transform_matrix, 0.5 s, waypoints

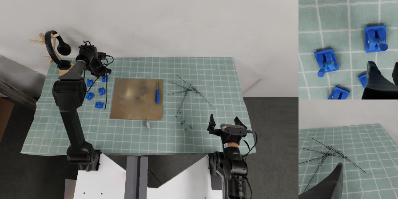R 175 -308 199, 93 -8 -35, -8 -100 0, 100. L 445 309 66, -1 1 -100, -13 -99 0, 26. Camera -39 16 910, 38 1 -92, 3 -100 0
right matrix: 0.346 -0.081 0.935 0.175 -0.026 -0.997 -0.077 -0.308 0.938 0.002 -0.347 0.199; gripper: 0.100
left matrix: 0.991 -0.130 -0.010 0.445 -0.130 -0.991 0.005 0.309 -0.011 -0.004 -1.000 0.066; gripper: 0.026

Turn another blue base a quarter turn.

left matrix: 0.990 -0.138 -0.003 0.466 -0.138 -0.990 0.005 0.308 -0.003 -0.005 -1.000 0.068
